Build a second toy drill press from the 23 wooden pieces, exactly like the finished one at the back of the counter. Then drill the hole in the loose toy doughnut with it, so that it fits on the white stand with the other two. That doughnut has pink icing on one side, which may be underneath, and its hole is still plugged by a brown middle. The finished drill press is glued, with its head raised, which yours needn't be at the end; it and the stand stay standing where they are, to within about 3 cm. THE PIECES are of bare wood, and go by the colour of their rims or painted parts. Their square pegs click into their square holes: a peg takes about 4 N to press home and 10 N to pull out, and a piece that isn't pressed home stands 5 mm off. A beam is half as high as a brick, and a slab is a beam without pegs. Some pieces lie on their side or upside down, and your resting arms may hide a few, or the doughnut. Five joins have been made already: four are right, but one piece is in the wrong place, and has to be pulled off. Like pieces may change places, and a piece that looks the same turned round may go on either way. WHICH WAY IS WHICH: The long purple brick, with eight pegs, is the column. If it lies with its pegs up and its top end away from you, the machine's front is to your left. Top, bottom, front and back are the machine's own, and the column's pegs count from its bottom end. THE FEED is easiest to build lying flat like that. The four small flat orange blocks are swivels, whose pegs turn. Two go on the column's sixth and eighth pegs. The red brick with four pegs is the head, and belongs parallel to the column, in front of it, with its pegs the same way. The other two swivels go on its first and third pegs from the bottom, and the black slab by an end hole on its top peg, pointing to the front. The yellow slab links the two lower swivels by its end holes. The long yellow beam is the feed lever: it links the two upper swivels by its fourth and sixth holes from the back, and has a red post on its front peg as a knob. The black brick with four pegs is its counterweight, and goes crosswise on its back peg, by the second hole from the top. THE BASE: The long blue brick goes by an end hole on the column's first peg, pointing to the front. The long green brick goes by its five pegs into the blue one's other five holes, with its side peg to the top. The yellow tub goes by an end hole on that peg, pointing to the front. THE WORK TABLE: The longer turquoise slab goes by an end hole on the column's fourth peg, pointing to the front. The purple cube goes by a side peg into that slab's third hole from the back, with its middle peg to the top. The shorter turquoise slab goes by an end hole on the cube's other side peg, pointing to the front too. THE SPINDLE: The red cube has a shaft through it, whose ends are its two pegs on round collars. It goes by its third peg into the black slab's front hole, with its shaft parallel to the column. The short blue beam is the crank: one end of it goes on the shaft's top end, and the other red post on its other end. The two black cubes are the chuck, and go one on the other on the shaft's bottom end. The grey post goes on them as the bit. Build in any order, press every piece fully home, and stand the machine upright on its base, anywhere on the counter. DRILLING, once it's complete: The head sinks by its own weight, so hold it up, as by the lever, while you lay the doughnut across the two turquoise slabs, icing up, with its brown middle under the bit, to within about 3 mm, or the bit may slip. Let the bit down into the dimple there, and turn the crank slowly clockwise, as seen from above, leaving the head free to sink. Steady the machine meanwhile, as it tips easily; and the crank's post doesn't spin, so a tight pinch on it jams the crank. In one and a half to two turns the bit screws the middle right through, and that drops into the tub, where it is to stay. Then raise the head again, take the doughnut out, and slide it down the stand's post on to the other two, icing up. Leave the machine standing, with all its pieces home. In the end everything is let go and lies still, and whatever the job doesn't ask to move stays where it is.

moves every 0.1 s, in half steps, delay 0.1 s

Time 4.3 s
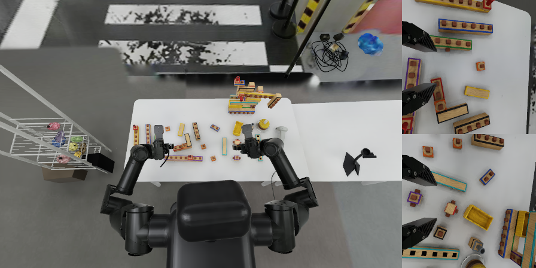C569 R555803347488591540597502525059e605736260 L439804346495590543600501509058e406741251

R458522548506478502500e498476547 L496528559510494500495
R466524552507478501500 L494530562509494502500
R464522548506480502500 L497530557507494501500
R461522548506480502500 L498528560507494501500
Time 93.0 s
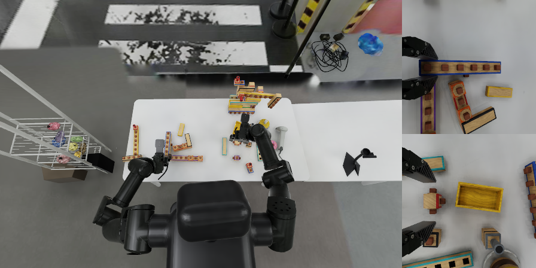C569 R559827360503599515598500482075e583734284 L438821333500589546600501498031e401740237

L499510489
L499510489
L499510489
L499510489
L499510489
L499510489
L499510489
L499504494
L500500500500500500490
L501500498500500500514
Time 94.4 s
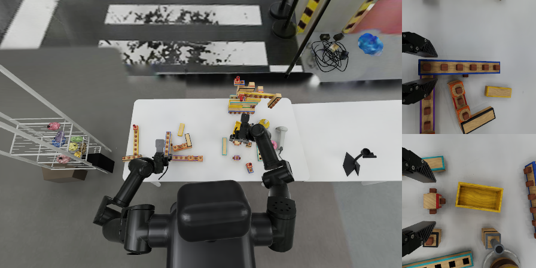C569 R559827360503599515598500482075e583734284 L438821334500589546600501498042e401740237

L498504496
L497502497
hold
R497510503
R495522506
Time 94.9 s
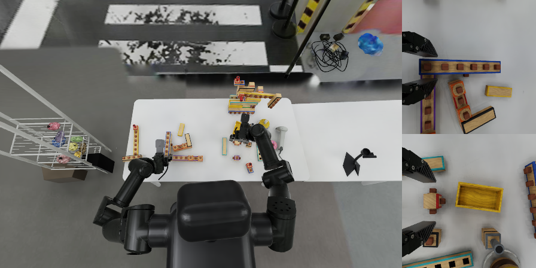C569 R559827361503599515598500482075e582734284 L438821333500589546600501498042e401740236

R496530505
R502532504
R503522503
R502512501
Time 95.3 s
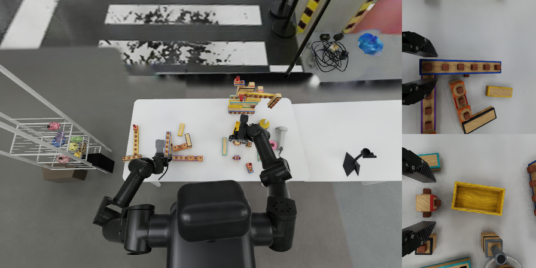C569 R558832362503599515598500482075e580732286 L438821333500589546600501498042e401740236

R500506500500500500460
R501502498500500500460
R501502498500500500460
R501502498500498500460
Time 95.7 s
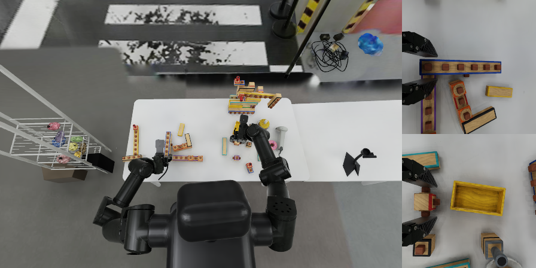C569 R558833362503599515598500482057e579732287 L438821333500589546600501498042e401740236

R501500498500498500460
R501500498500500500460
R501478498 L500482490
R498456499 L500464482
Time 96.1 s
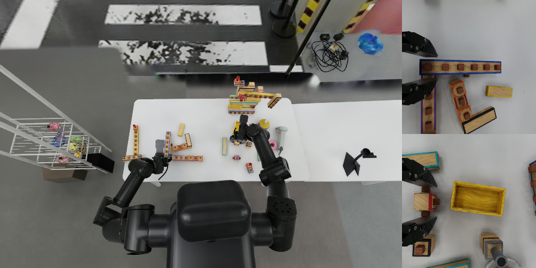C569 R558833362503599515598500483057e580733286 L438821333500589546600501498042e401740236

R485452496517494501490 L509458495
R472458490530490501490 L521462509500496500500
R462478474529490503490 L540474533500492500507
R460490473524492502490 L551484552503490500507
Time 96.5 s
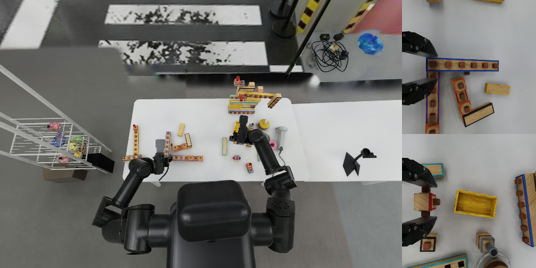C569 R555824361502596528599502487057e586738276 L440814332498589545600502501043e402740237

R465492477523492501490 L556490551501490498505
R463494475522492502490 L555494550500490497500
R463496475522492502490 L557494554501490498500
R462498474520490501490 L555492553501490498500
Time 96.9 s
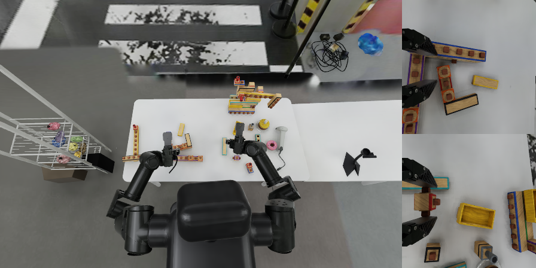C569 R548822358500589545600504492057e591744263 L450813342495589545600501508048e413746246

R462498474521490499490 L556494551501490498500
R462498474523492501490 L554494554500490500500
R459500472522492502490 L555496553498492499500
R457500470523490501490 L553496556501490498500
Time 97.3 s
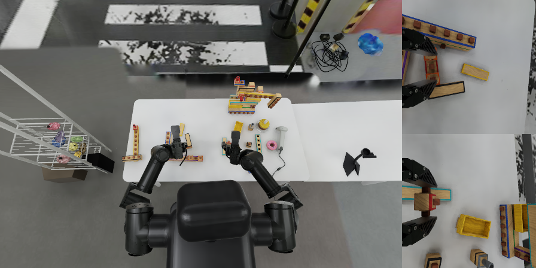C569 R541820354497580559600505498057e593747252 L461812352492589545599501516048e425748255

R456498469524490502490 L550500556500488500500
R463502470519492502490 L546502542500492500500
R458504469520492501490 L531510538501494498500
R450498470528490500490 L519524536500494500500e514482537
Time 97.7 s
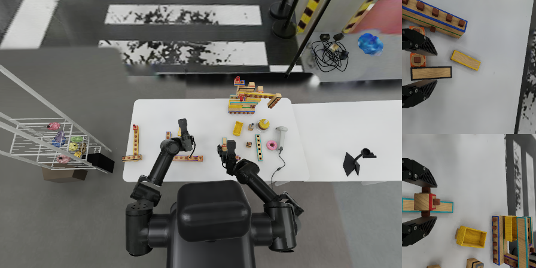C569 R534819350493569572600505504057e593748243 L470813362489589544597500522048e435747265

R440504459532488502490 L511528527e502482533
R441510455530488501490 L502524520
R446516456528488500490 L495514509
R452516464526490500490 L497504503
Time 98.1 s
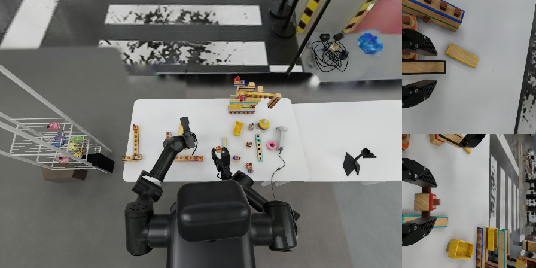C569 R523818345487549586599503513057e590750236 L471818366488589544597501524048e436745270

R467516473516492500490 L503498503
R478522482513494500490 L503498503e484492507
R485520490516496500490 L502498501e481490510
R486526489511496499490 L495496503
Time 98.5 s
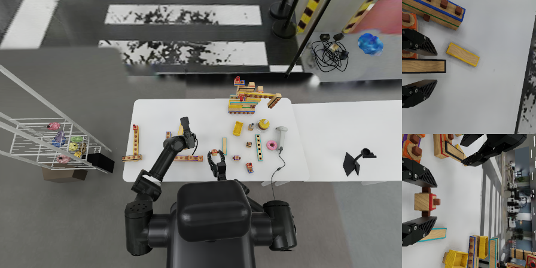C569 R517820341482536592598501518057e584752233 L472818366489589544597500525048e435744270

R488520493508496499490
R494512498506498499490
R496512499
R497512500
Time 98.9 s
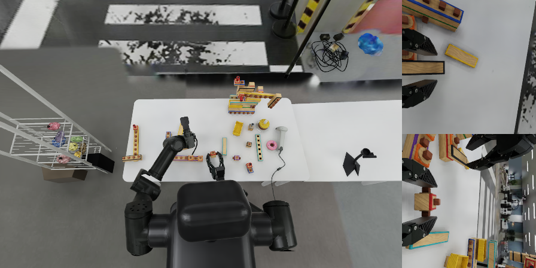C569 R516824339481531593598500520057e579753233 L471818367488589544597501524048e434744271

R497514500 Le484490507
R497514500 Le482490509
R497510500
R496502502
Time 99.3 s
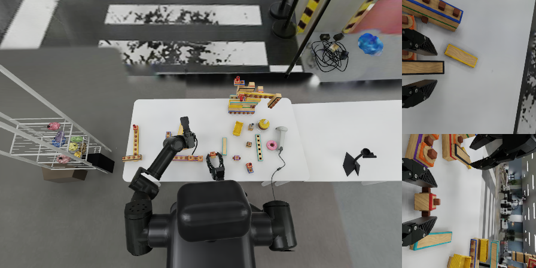C569 R516827339481531593598500520057e577754234 L471818367488589544597501524048e432743272

L503502497
R496498502
hold
hold
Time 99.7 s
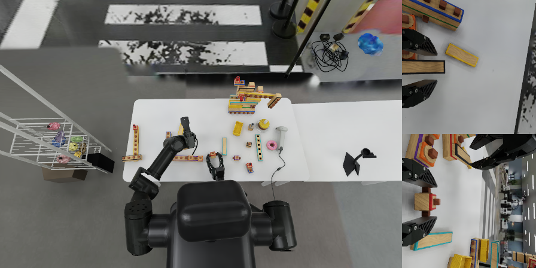C569 R515827339481531593598500520057e577754234 L472818366489589544597500524048e432743272

hold
hold
hold
R500504500 L498508506
R498508499501498498490 L496518512501498498500
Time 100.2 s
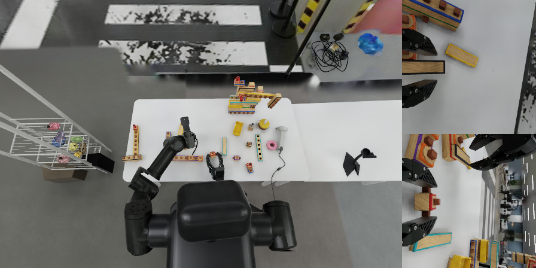C569 R515827339481531593598500520057e577754234 L471818367488589544597501524048e432742272

R500506500 L497522513
R501506498 L501524511
R500502500502500501514 L501518508
R500500500502500501513 L502510504
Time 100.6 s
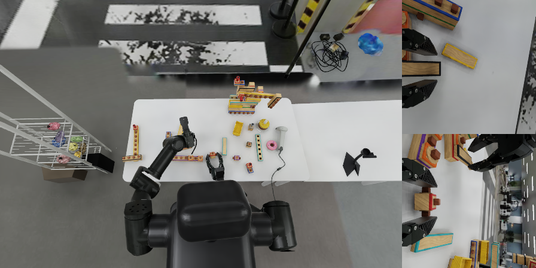C569 R515828339480530593598499521057e576754235 L470823369488589544597500525048e433742274

R502500501500500500511e508498509 L505504504500500500460
R502500501500500500505e508498509 L506500502500500500460e495494506
L507500501501500498460e493494505
L500500500500502500471
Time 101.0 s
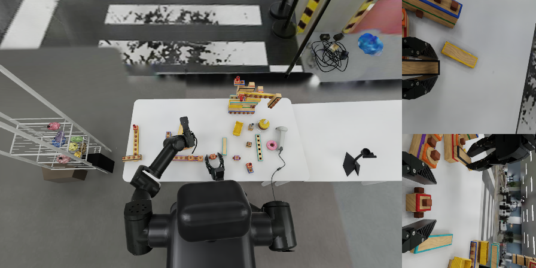C569 R515828339480530593598500521068e576754236 L470823370488589544597500526030e434741275

L500500500500502500471
L500500500500500500471
hold
hold
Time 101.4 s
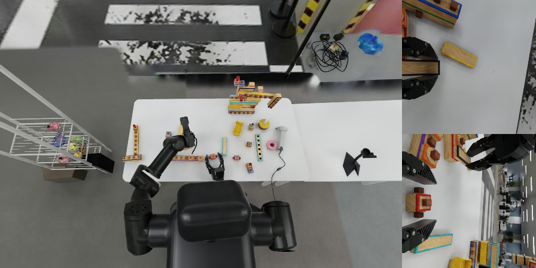C569 R515828339480530593598500521068e576754236 L470823370488589544597500525031e433741275

hold
hold
hold
hold
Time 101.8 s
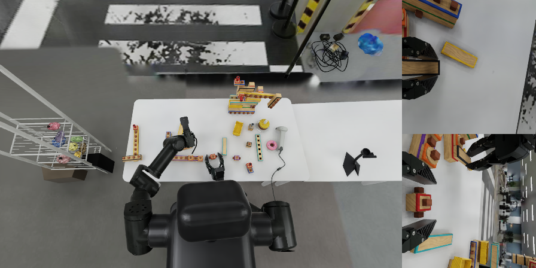C569 R515828339480530593598500521068e577754236 L470823370488589544597500525031e433741275

R500480500 L503480490
R500462500 L505462481
R506458505499502502500 L527452476
R515466507496502502500 L541452472
R516474508497502500500 L544460474
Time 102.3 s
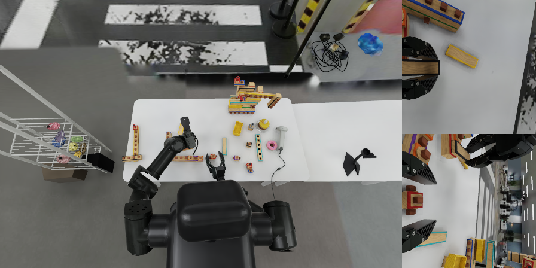C569 R516822340481531593598500520068e582753235 L472816365487589544597501526031e431742273

R535482521493506499480 L552466478500504497490
R551492529489508501480 L557466477
R557488534492508501484 L560468477
R556490535490508500494 L561470475e516502503
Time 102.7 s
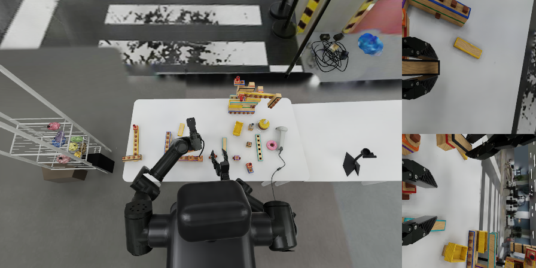C569 R524820344485537592599501516053e589750235 L482809361488589544597501525031e434743271

R559490538490508500500 L564470472e516498505
R558488540490508500500 L563468476503504500490
R559490538490510500500 L564472475
R561488539490510500500 L564476469
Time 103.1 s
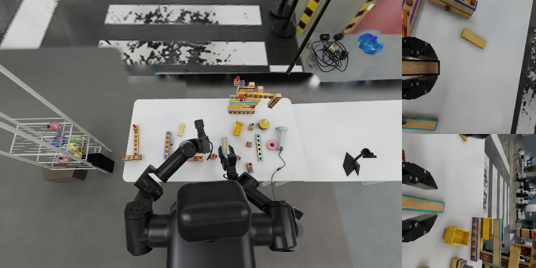C569 R536820351491545589600502510049e595748238 L494804355489589544597500524031e438744272

R559490538490508500500 L563480466498504499490e524498509
R558488540490508500500e515492510 L562486462e516496508
R561488539490510500500e511492512 L556490460
R559488538492510501500 L555496457
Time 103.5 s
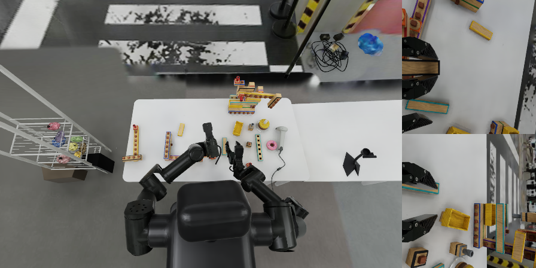C569 R549819357496553585600502503049e599745241 L506801348490589544597500523031e442744273

R561492536490508500500 L541512453
R562492541490508500500 L518524458506506508490
R560490541491508498500 L523536446500506503490
R561494539491510498500 L520540450
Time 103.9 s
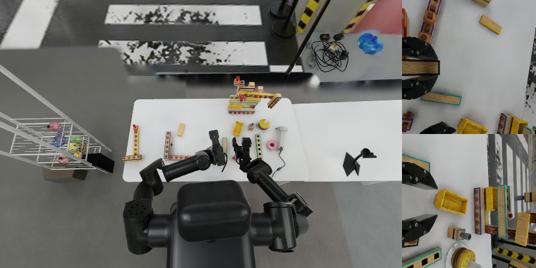C569 R561818364501559580600502497049e602743245 L513804339490589545597500522031e441740278

R564494542490510500500 L517542457
R562494541490510500500 L514542460e503506490
R558494540490508500500 L510540472e503502500
R549500535490508500500 L505532491
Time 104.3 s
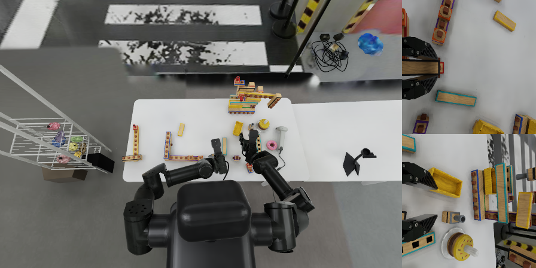C569 R573818371507566575599501490049e603741251 L516812330490589544598500522031e442743274

R543498533493508499500 L501526498
R525498523 L505516497
R513504519497502500500 L507514495
R512510517497502500500 L506514499
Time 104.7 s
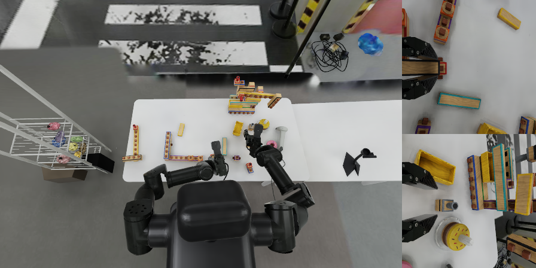C569 R580819377510569572599500486049e603740257 L515817330490589544598501521031e442743274

R509508518497502500500 L504514498
R507510513497502500500 L504512498
R502506510 L504506498e500492510
R499506507 L504502498e499490514
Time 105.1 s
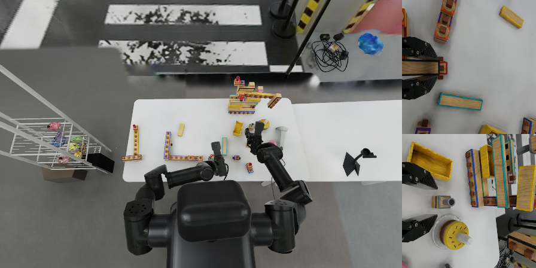C569 R583820380511570570599500484049e601740260 L516820329490589544598501521031e443743273

R498510509 L502496504
R497512510 L503498503
R498510512
R498504506
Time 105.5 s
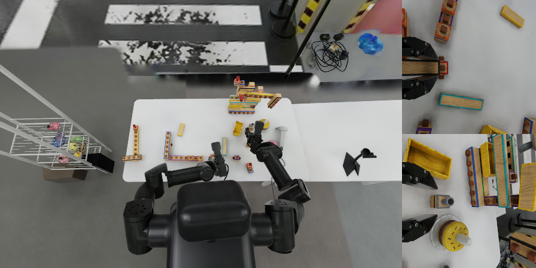C569 R583822381512571570599500484049e600740262 L516820329490589544598501521031e443742275

hold
hold
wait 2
L499498507
L497500513
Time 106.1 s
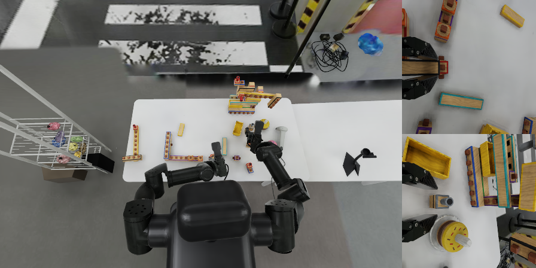C569 R583822382512571570599500484049e599740262 L516820330490589544598500521031e443742275

L497500513
L496498515
L496498515503500500490
L496498515
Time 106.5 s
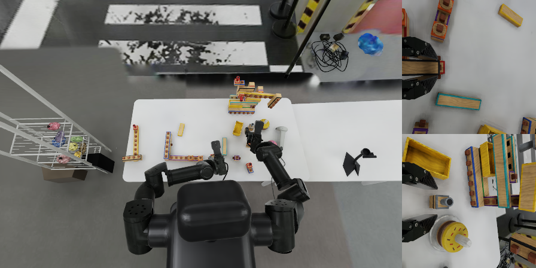C569 R583822382511571570599500484049e599740262 L516820332490589545598500521031e443742276

L494502511
L491502511e496488515
L492502509e497488516
L494500508
